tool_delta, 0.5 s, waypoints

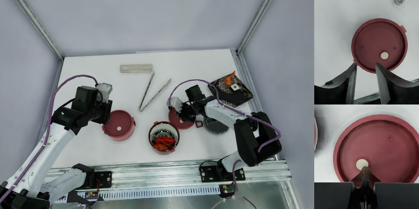R 128 850 365, -48 87 14, 28 0 96, 0. L -234 706 324, 17 81 56, 95 1 -31, 34. Camera 876, -1 88 47, 100 1 0

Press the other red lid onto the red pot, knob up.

R508496477502498501538 L500500500500500500501
